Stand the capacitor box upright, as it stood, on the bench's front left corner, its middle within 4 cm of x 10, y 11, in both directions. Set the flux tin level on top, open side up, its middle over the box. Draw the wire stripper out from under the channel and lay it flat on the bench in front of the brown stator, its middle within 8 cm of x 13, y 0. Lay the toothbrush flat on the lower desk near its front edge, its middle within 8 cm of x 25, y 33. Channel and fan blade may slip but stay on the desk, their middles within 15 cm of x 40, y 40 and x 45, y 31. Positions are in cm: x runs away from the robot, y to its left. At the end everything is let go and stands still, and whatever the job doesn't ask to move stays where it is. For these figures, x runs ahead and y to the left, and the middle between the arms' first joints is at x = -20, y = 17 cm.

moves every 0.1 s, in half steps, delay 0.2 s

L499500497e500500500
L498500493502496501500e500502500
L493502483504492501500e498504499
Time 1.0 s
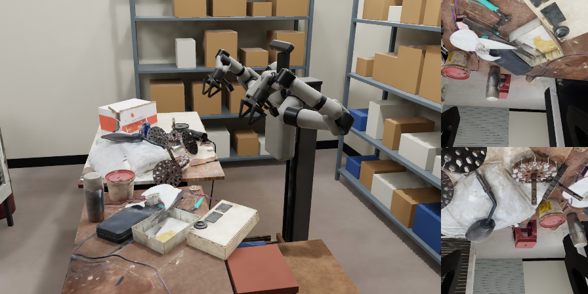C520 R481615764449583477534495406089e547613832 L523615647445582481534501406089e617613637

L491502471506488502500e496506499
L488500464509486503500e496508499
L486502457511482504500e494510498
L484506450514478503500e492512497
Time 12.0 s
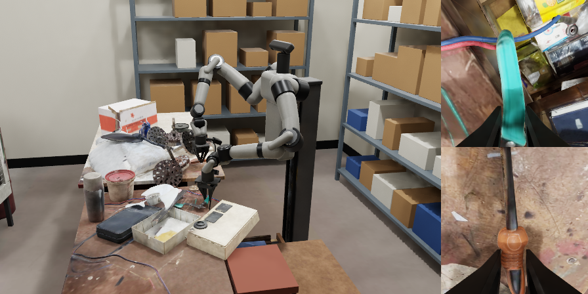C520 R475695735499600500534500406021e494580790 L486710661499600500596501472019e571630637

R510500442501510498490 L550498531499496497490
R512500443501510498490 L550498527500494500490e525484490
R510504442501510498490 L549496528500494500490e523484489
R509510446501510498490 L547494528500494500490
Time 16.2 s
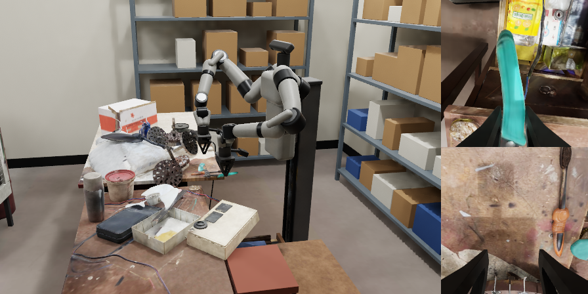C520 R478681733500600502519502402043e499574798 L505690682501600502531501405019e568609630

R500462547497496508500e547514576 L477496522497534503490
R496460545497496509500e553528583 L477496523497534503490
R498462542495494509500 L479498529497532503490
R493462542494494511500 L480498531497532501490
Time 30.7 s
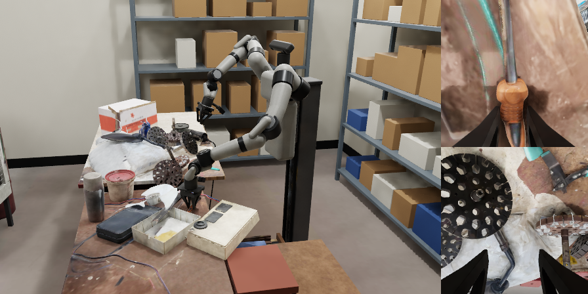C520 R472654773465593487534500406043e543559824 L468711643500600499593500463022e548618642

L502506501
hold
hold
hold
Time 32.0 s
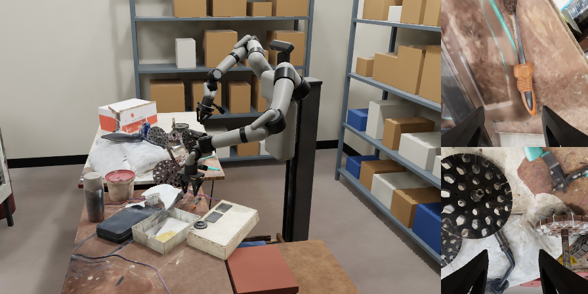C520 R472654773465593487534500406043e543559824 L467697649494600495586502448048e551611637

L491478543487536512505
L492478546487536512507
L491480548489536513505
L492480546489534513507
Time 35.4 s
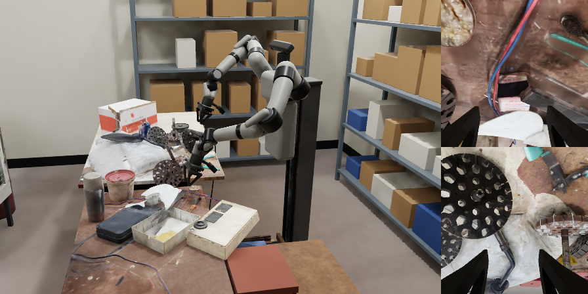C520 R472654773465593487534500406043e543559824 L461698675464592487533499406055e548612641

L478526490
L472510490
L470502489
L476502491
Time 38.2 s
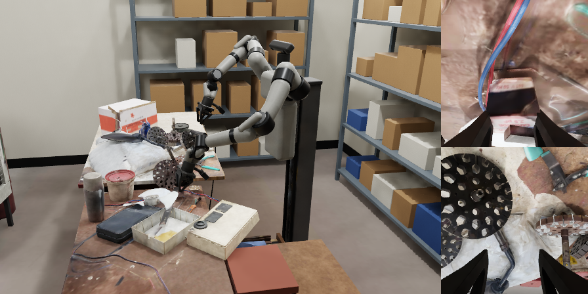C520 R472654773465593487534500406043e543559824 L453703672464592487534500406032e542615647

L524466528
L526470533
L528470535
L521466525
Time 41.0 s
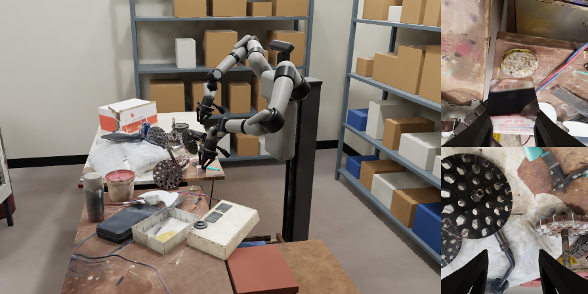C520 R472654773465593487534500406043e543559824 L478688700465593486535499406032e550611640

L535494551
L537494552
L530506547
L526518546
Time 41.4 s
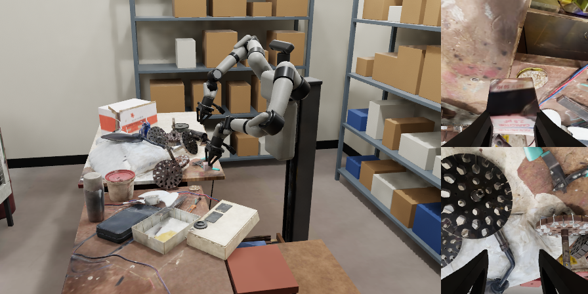C520 R472654773465593487534500406043e543559824 L486687709465593486535499406032e550614642

L516530531
L508538520
L496530505
L498520506
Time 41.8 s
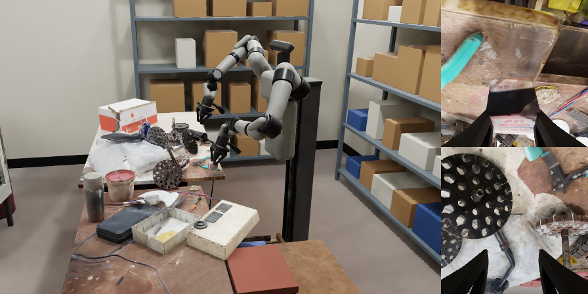C520 R472654773465593487534500406043e543559824 L491690717465593487533500406032e549619644

L495510507
L496510505
L497508503e493494502
L499506504e493492502
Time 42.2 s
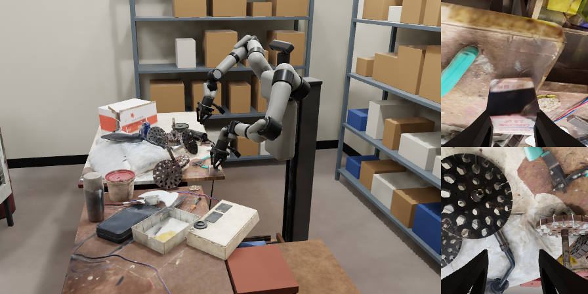C520 R472654773465593487534500406043e543559824 L491695717465593486534499406032e549621646

L495500502502502501534
L490498503502500501534
L492498504501500503530
L493498502501500503511
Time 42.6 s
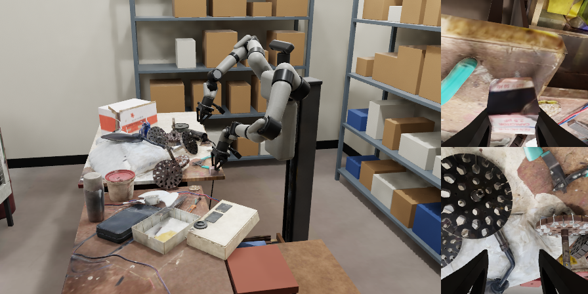C520 R472654773465593487534500406043e543559824 L492696717466593486534499406045e548621646

L495498502
L495498502
L495498502
hold
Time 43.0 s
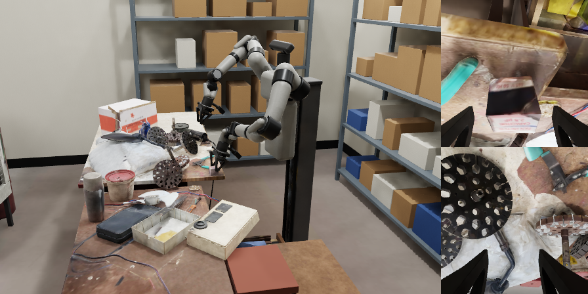C520 R472654773465593487534500406043e543559824 L492697717466593486534499406065e548621646

L498486499
L498472499
L496450499
L499440496
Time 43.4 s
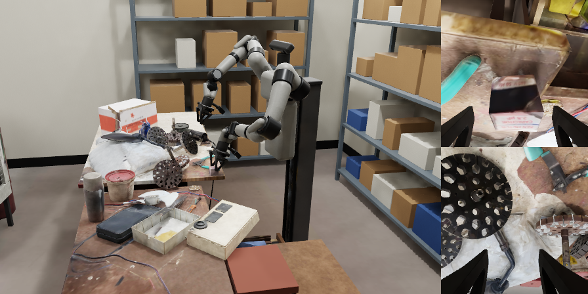C520 R472654773465593487534500406043e543559824 L491696718465593487534499406065e548620646

L500450494
L503464492
L503484492e496476494
L502492494e494482498
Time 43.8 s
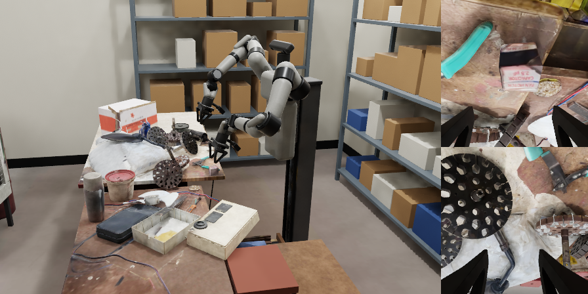C520 R472654773465593487534500406043e543559824 L490685718464592488534501406065e547616644

L501498496
L506504500
L506502502
L506502500
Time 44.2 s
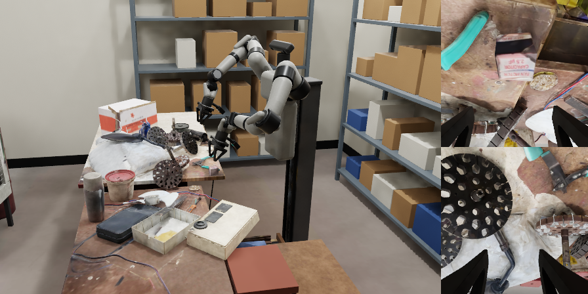C520 R472654773465593487534500406043e543559824 L490683717464592487534500406065e547613644

L504502499
hold
hold
hold
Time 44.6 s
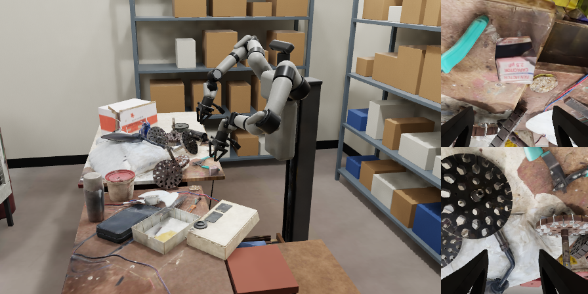C520 R472654773465593487534500406043e543559824 L490683717464592487534500406065e547613643

L497502497501508498500
L495504492501514498500
L486506480497522497500
L479506471497528497500
L475506470497532497500
L477510468497534497500
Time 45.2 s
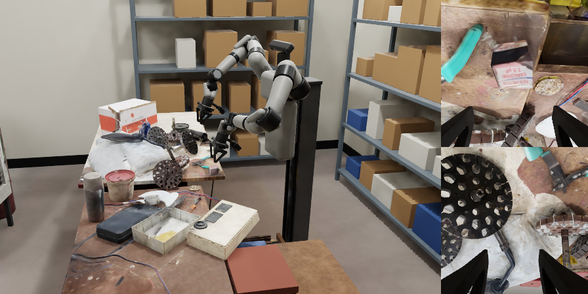C520 R472654773465593487534500406043e543559824 L490685717466594492522499402065e547610643

L477510468497536497500
L475506468497536497500
L472506466497534497500
L473506469496534499500
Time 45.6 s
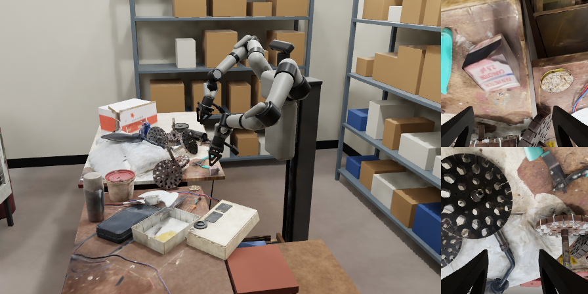C520 R472654773465593487534500406043e543559824 L487687712468595500496499400065e546605642

L475506474496536499500
L477506477497538497500
L473504475497536497505
L473506475499536497505
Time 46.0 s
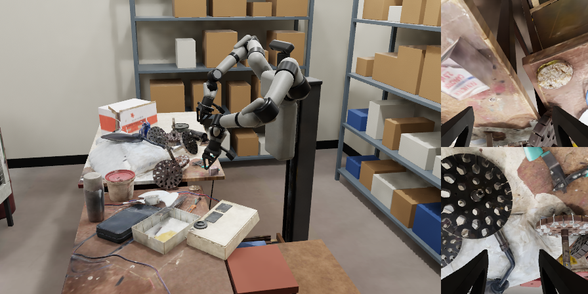C520 R472654773465593487534500406043e543559824 L484690706472596506471498404065e544601643

L477506477499536497500
L477508475497536497500
L477506475497534497500
L480506478497530497500
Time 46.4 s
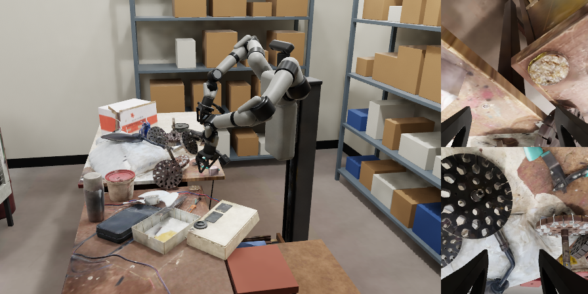C520 R472654773465593487534500406043e543559824 L480691701478597512448499415069e541600645

L487506483497524497500
L491506488497520497500
L489502490498516499500
L486502491497514501500
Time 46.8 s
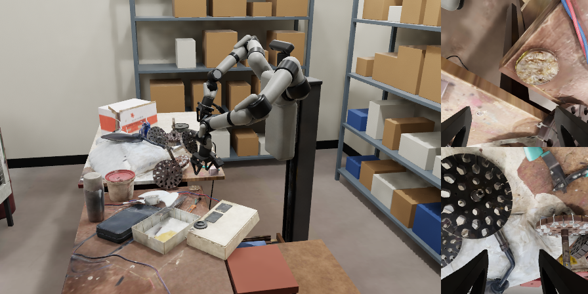C520 R472654773465593487534500406043e543559824 L477692697483597515432500427069e537599648

L489504490498514499500e481468523
L494502494498512499500e482462526
L488494491497510501500
L483494494499512502500
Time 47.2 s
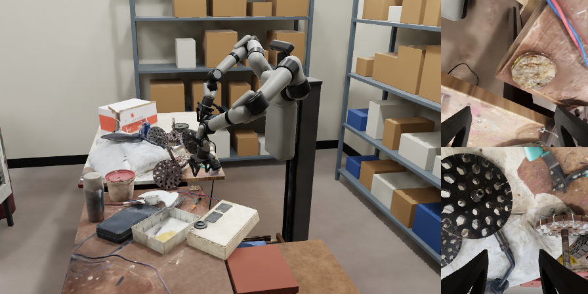C520 R472654773465593487534500406043e543559824 L476694694487598516425500434069e535596651

L489500494498508499500
L498502495e493488512
Le495488509
L496498501
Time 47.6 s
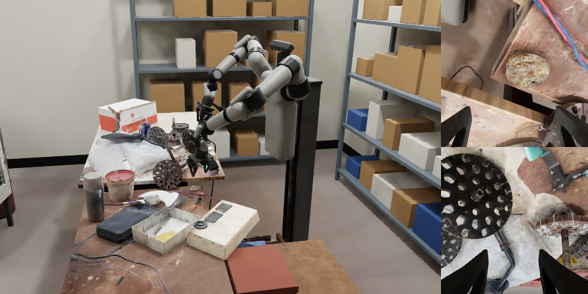C520 R472654773465593487534500406043e543559824 L474694694488598516422501438069e533593653

L494500498
L494500498
hold
hold
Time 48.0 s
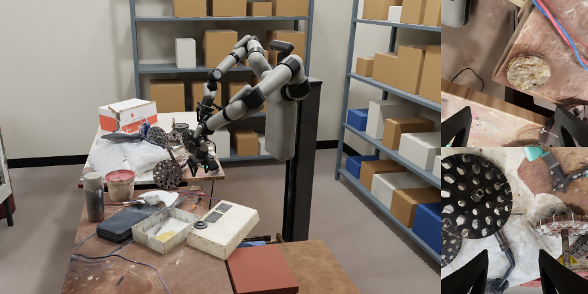C520 R472654773465593487534500406043e543559824 L475694693488598516421501438069e533592654

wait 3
L494514500503500503500
L491528501
L491544501505500504500
L494550506508502503500e484518526
L494552506508502503500e482516532
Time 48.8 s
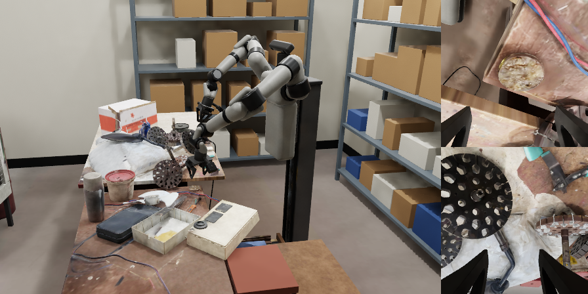C520 R472654773465593487534500406043e543559824 L472697693485598517421499438069e532594655

L492548505506500502500
L486536510508500503500
L498538510506502500500
L502530507e488510528
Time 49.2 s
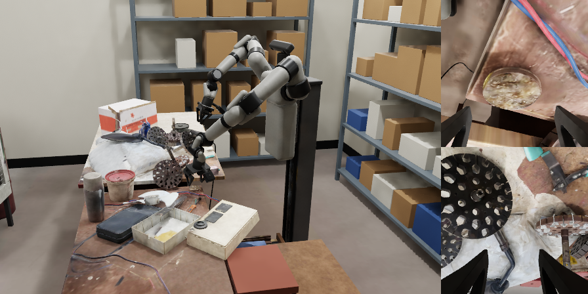C520 R472654773465593487534500406043e543559824 L469706693482596520421498438069e530598660

L500520506e485500531
L500510506
L493502508
L499504502
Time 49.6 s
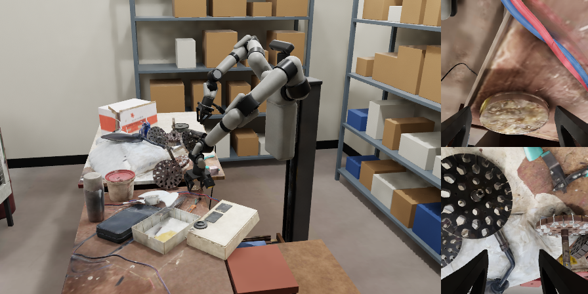C520 R472654773465593487534500406043e543559824 L469712693482596522421499439069e528602664

L502506501e494496517
L505506504501500496460e495496515
L506504506501500498460
L500500500500500500460
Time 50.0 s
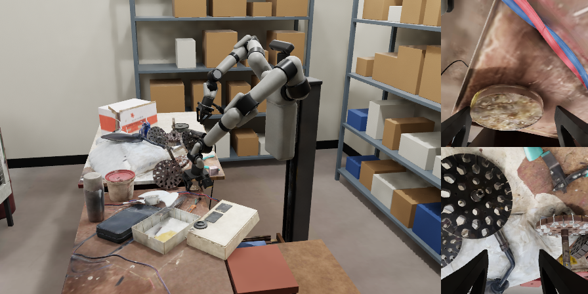C520 R472654773465593487534500406043e543559824 L467712693481595523421498439063e527602666

L500500500500500500460
L502500501500500500460
L504502501501500498460
hold
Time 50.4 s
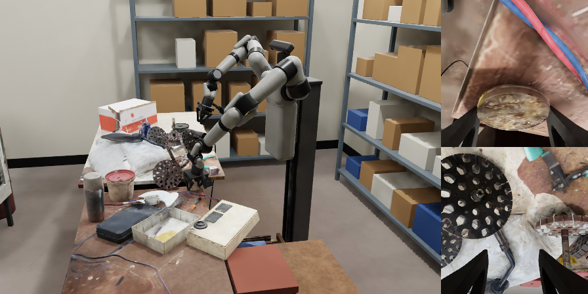C520 R472654773465593487534500406043e543559824 L467712693481595523421498439055e527601666

hold
L504502501
L503502503
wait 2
L506502500
L508504501499500497490
L506502500
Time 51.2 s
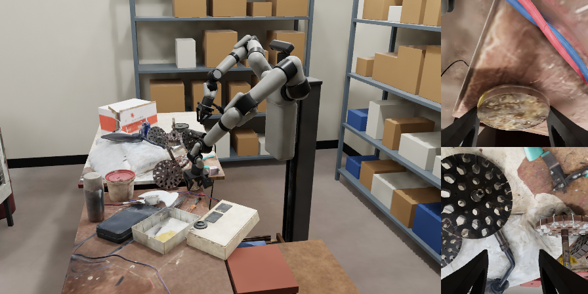C520 R472654773465593487534500406043e543559824 L467712694481595523421499439055e527602666

L504502501
L511484500
L518466498
L520438490
L516420478
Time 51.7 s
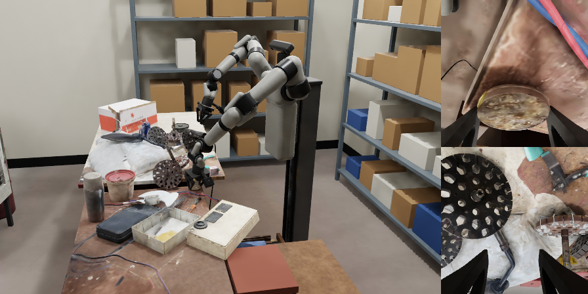C520 R472654773465593487534500406043e543559824 L469711696483596524420501439055e527599665

L514428479
L509446482
L505474485
L502492488
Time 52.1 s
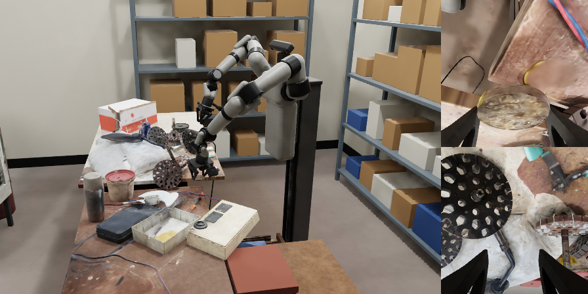C520 R472654773465593487534500406043e543559824 L473698695482595524420501439055e530588660

L498498493
L500500494
L499498496
L499498496
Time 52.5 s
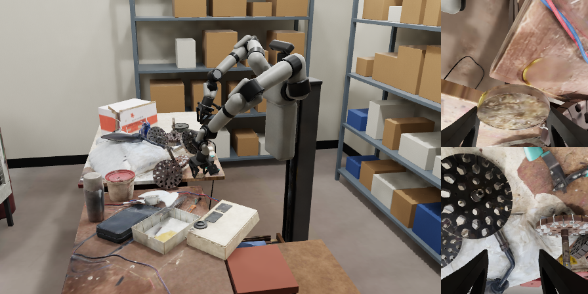C520 R472654773465593487534500406043e543559824 L474696694482596524421500439055e531586659

L499498496
L499500496
hold
hold
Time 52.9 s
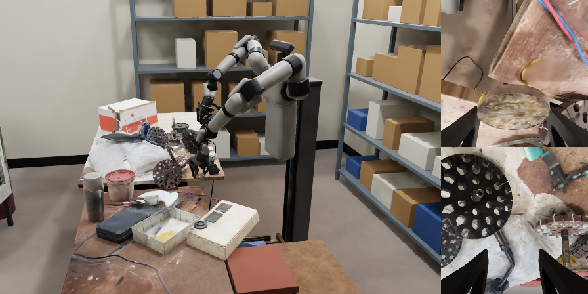C520 R472654773465593487534500406043e543559824 L474695694482596523421500439055e531585659

hold
L508492513500494500490
L516486527500488500490
L519478541502486501490
L519474543502484501490
L518472545502482501490
